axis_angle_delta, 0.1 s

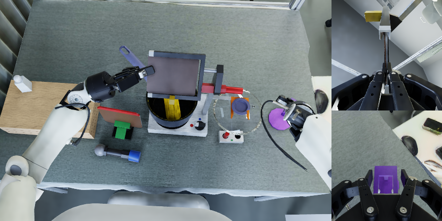R 481 -455 129, 53 -34 -78, -54 -84 0, 59. L 475 18 348, 23 -93 29, 74 -3 -68, 5. Camera 122 -36 988, 36 1 -93, 4 -100 0

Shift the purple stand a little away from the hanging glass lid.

right position: 0.0 0.1 -0.1; rotation: 0.08 0.99 -0.08 0.1; gripper: 6.0
left position: 0.0 -0.6 0.0; rotation: 0.98 -0.12 0.17 0.2; gripper: 0.0
